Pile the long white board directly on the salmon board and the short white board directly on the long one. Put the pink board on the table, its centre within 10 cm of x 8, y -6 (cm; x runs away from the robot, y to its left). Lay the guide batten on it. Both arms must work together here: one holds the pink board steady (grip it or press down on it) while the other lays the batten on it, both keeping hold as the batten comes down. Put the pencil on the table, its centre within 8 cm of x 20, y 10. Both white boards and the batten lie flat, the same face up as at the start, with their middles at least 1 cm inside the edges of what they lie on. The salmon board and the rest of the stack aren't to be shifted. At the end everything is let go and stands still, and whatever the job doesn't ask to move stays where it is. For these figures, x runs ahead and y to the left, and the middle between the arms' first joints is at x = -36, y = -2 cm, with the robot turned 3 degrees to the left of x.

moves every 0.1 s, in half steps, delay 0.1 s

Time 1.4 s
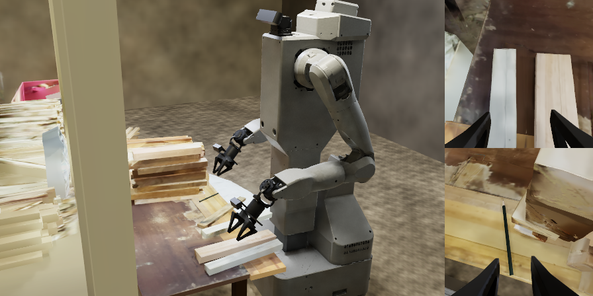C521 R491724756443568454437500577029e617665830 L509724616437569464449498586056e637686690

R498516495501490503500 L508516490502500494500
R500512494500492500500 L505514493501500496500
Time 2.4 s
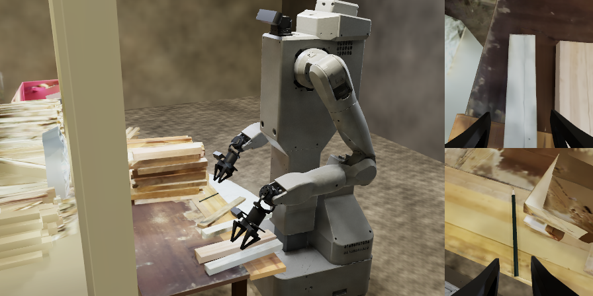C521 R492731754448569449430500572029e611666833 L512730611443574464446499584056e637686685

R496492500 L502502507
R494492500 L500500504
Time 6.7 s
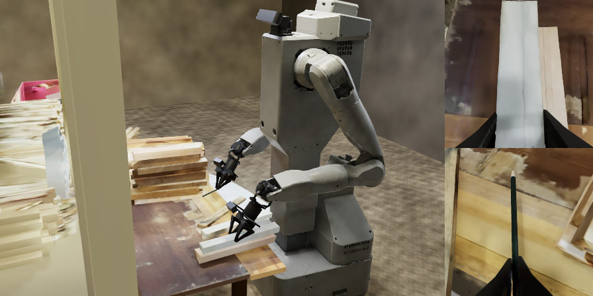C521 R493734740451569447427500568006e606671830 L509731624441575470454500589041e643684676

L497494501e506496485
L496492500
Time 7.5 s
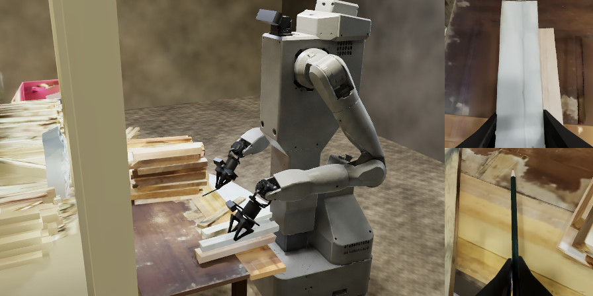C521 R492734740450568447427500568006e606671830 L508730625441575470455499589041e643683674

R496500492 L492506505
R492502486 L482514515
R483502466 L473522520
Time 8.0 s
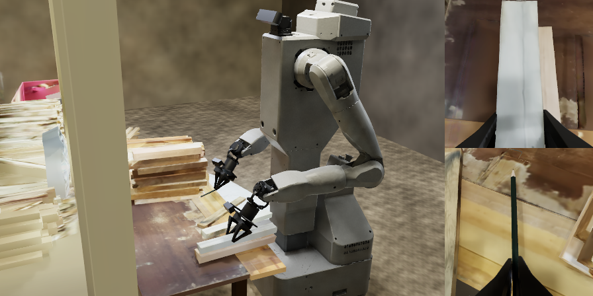C521 R491733735450568447426500568006e603674827 L505733627442575469454501589041e641684674

R463498433499496502495 L485524507
R472498455 L494514493
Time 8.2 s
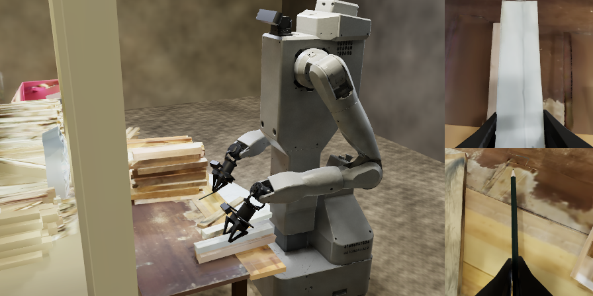C521 R488734729451569446426500567006e600677823 L503736631441575471455499589041e640685674

R472500454 L498510495
R473506445501498498495 L496508499
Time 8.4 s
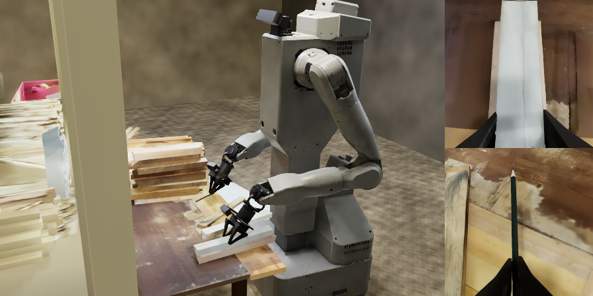C521 R485733724451568445425499566006e596680820 L503737630441575470455500589041e640685673

R480506454 L498506499e501498481
R472494449 L498504499500502500519e503496475
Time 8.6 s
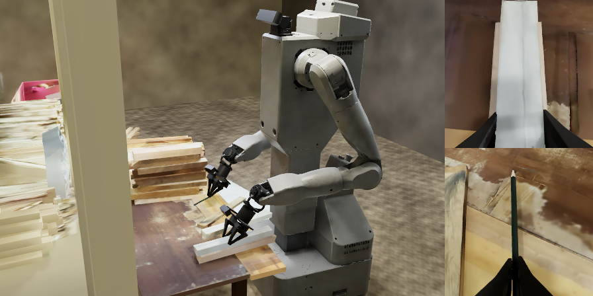C521 R483735719452569446425499566006e593682816 L503738630441575470454500589041e640685672

R470498442497498501495 L500504496500502500519
R478502456 L498504499500502500517
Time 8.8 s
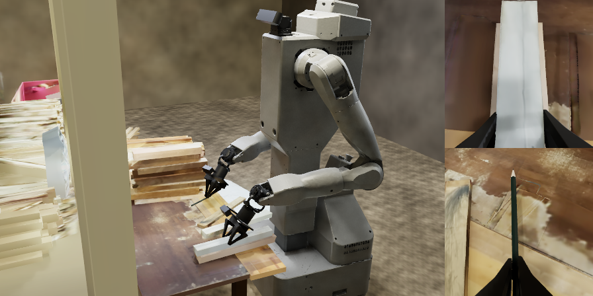C521 R481734716452568445425499566006e591684814 L503738629441575470455500589041e640684671

R474498450498498499495 L499506504
R473500441500496500495 L500504504
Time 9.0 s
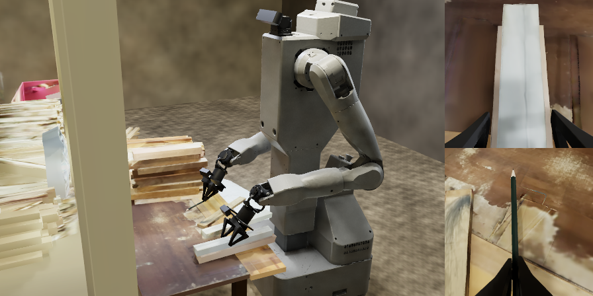C521 R478734710452568445424500565006e587687809 L502737629440574469455500589057e640684670

R479500452
R472496449 L502488501e506496479
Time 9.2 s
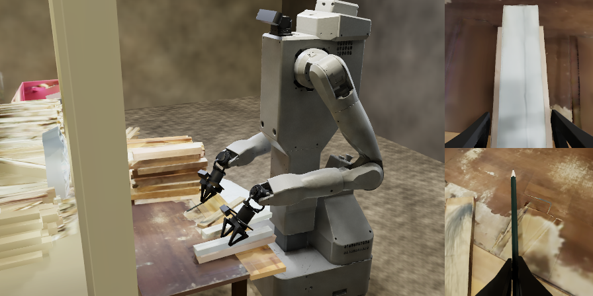C521 R477735706453569445423499564006e584688806 L502737629440574469455500589057e640684670

R472502443500498500495 L502474501e507494475
R480504454 L501476498
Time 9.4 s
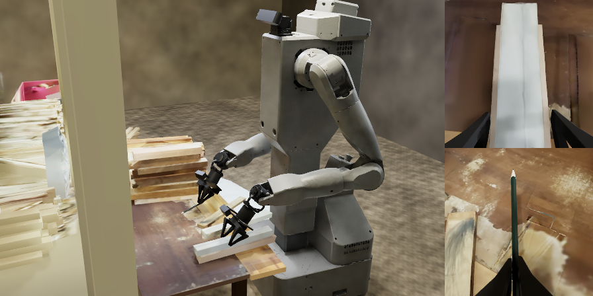C521 R473735700453568444423499564006e581689802 L502736630440575471455499589057e640684669

R476496451 L499464515498500499506
R472498447498498499495 L501450532501498498506
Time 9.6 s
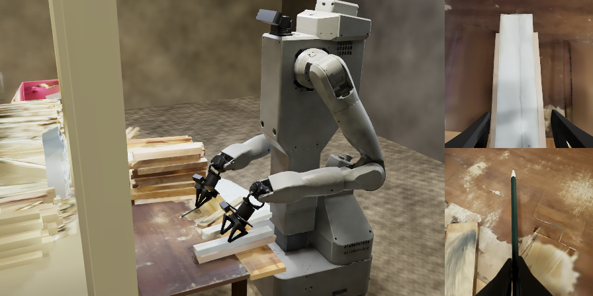C521 R471735695454568444423499563006e577691797 L502733629440574470455500590058e641684667

R479504452 L498452535e506498502
R477498453497498501495 L497478554e508498503
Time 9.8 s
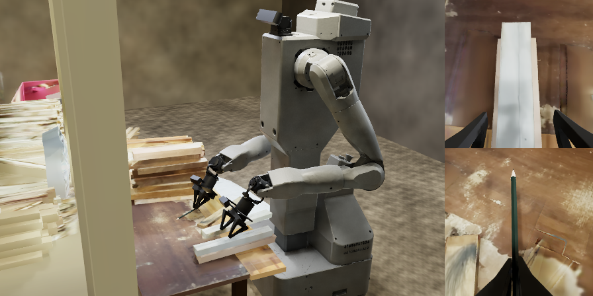C521 R469736691454569444422499563006e575692794 L501727632440574469454500589062e640684668

R479500454499496502495 L502506565
R479500447 L503512567
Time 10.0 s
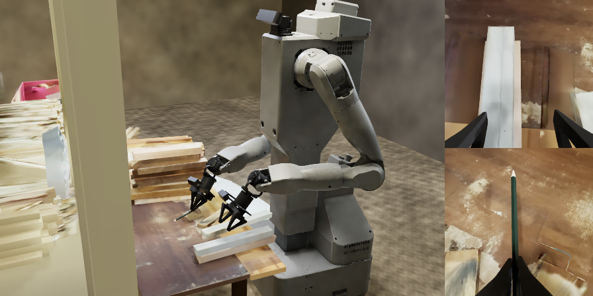C521 R467735688454568444422499563006e572692791 L500725636440574470455499589062e641684668

R474500448 L501514577
R475498446498498499495 L499514578
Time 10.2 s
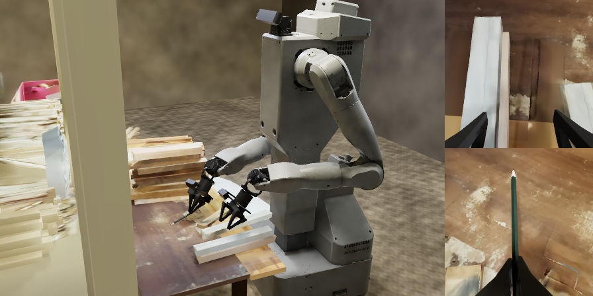C521 R465736683455568443421499562006e569693788 L501727642441574469455501589062e641684671

R477498447 L501512573500496500500e502500529
R486500467 L502508541e502500507
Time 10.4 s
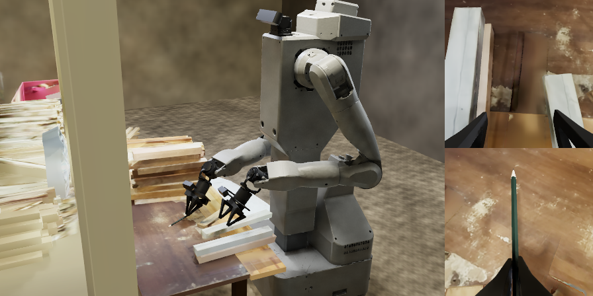C521 R462736677455568442421499561006e565693783 L500728652441574469454500589062e641684676

R490500475 L501510537
R491502478500498500495 L500508530
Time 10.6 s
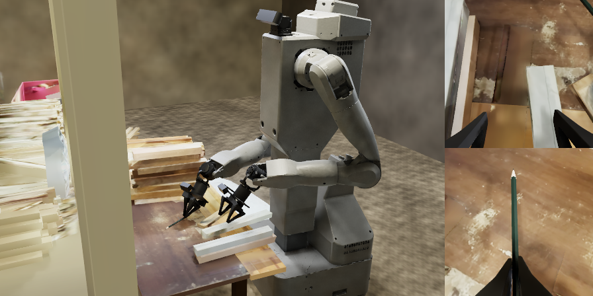C521 R460735673455568442421500561006e563693780 L500729658440574470454499589062e641684677

R493504478 L501512537
R490500479 L499510542
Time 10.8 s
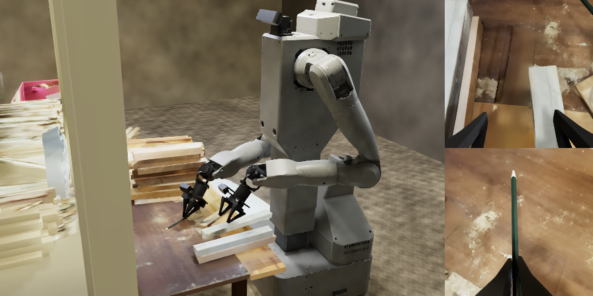C521 R460736672456568442420499561006e562693778 L500729659441574468453501588062e641685678

R494498481 L500508530
R497500484 L501506520
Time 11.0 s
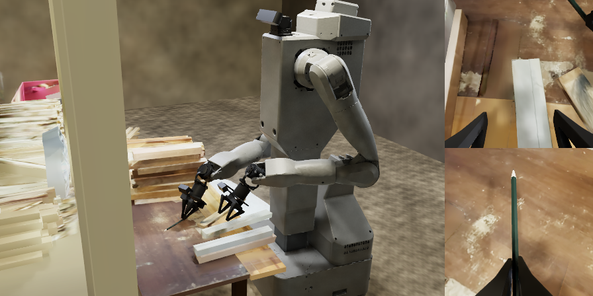C521 R458736670456568442420499560006e561693777 L500730665440574470454499589062e641685680

R498502489 L503506514
R499504491 L503506516
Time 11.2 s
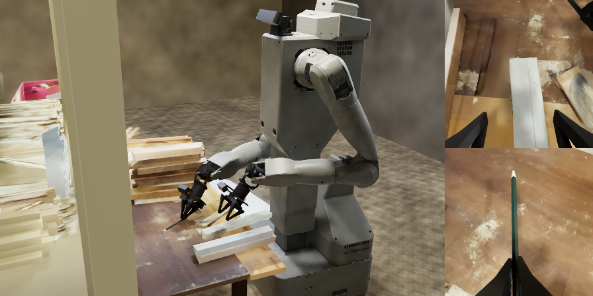C521 R458736669456568442420500560006e560693776 L499730665440574469454500589062e640685681

R496502492 L504508518
R497500490500498500495e485500501 L504508518e501498526
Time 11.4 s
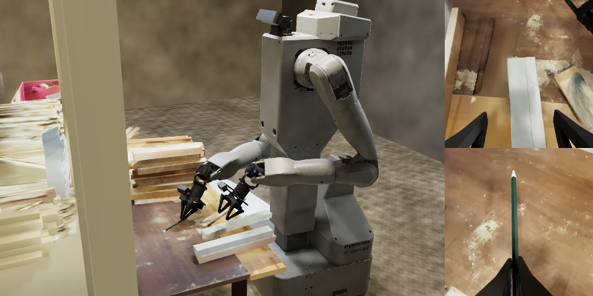C521 R458736669456568442420499560006e560693775 L499730667440574469454500589062e640685682

R498500489e484500503 L503506516e502498529
R498500493 L503506516
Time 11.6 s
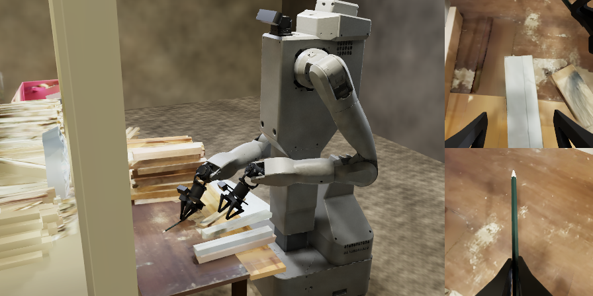C521 R458736667456568442420500560006e559693775 L499731668440574468453501588062e640685684

R497502503 L504506508
R500504504 L505504504
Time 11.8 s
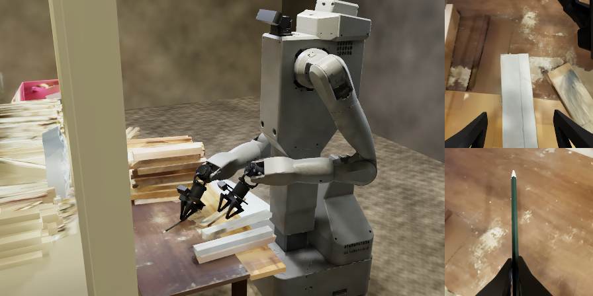C521 R458735666456568441419499559006e558693775 L499731669440574468453500588062e640685686

R501504503 L503504503
R502504501 L504504501
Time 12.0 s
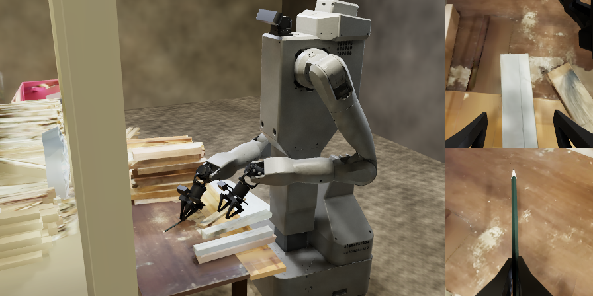C521 R458735666456568441419499559006e558693775 L499731669440574468453500588062e640685686

L504504501
L504502501
L504502501
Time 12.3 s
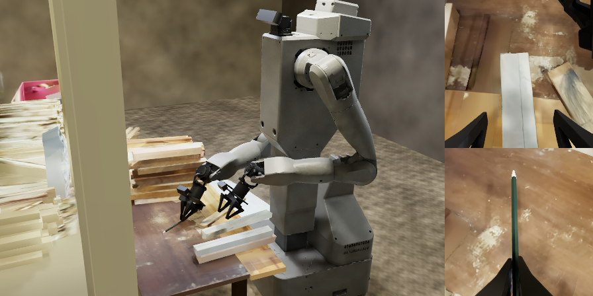C521 R458736666456568441419499559006e558693775 L499731669441574468453500588062e640685686

hold
hold
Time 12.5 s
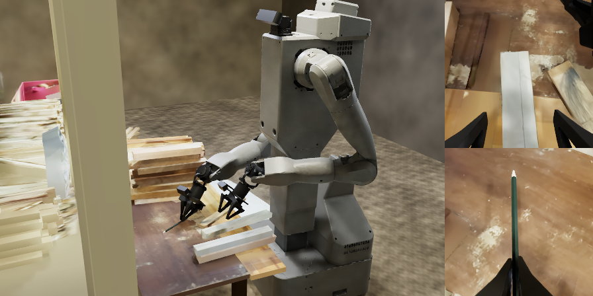C521 R458736666456568441419499559006e558693775 L500731670441574468453500588062e640685686

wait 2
R500510500 L498510499
R500520500 L499522497
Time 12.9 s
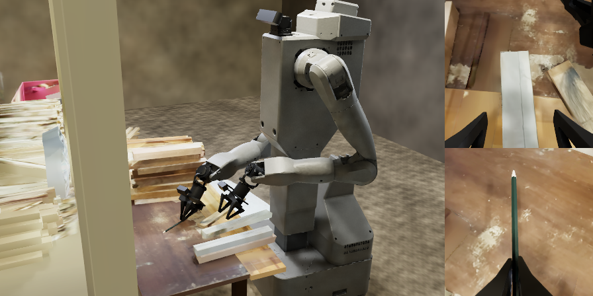C521 R458736666456568441419499559006e558693775 L500732670441574469453500588062e640685686

R500534500 L500544496500502500500
R500540500 L498556495
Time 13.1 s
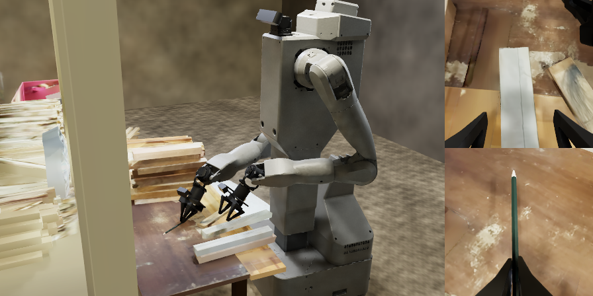C521 R458737666456568441419499559006e558693775 L500733670441574469453500588062e640685686

R500534500 L499554491
R501526498 L496542494
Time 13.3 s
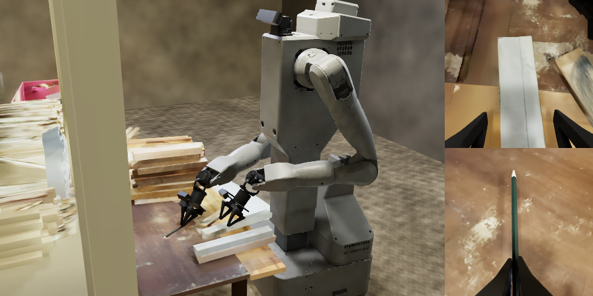C521 R458743667456569442419499559006e558693775 L501741669441575469454500589062e640685685

R499514497 L494526498
R497506497e488500504 L494516498
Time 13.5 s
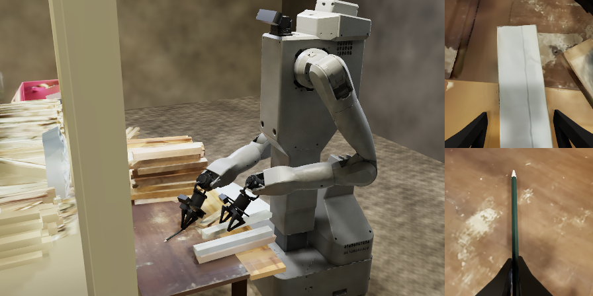C521 R458746667457569442419499559006e558693775 L501745669441575469454500589062e640685684

R498500495500500500525e488500504 L494504498499502502460
R495496496500498500525 L496500499500502500460
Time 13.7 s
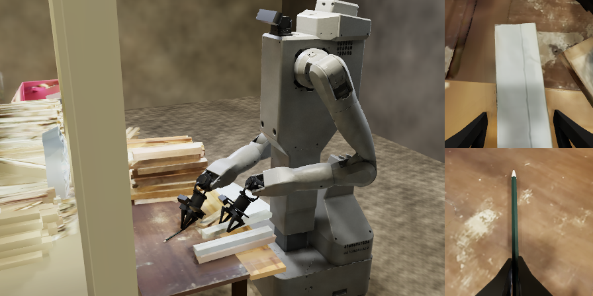C521 R458746667456568442420500560008e557693775 L500746669441575469454500589055e639685684

R496498500500500500519 L497498497498500499460
L497498497498500499460
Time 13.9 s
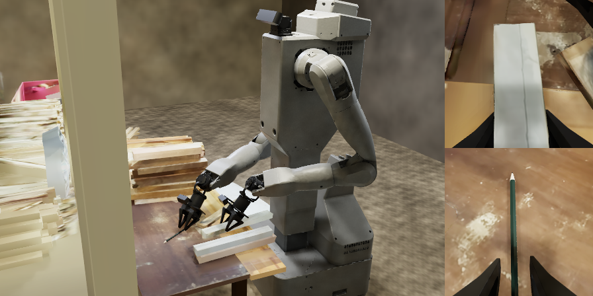C521 R458746667456568441420500560028e557693775 L500746669440575470455500589043e639685684

L496498499500500500460
L497498497500500500460
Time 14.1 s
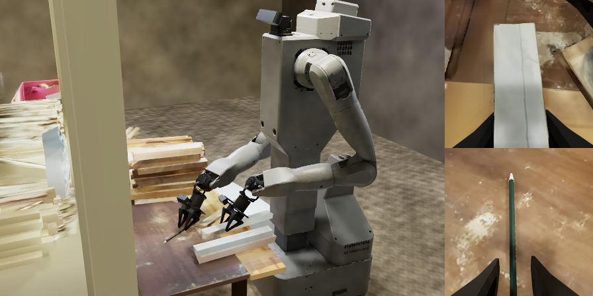C521 R457746667456568441420500560029e556693775 L500746669441575470455500589043e639685684

L497498497
R501494498 L497486497
R501488498497500501500 L498474499
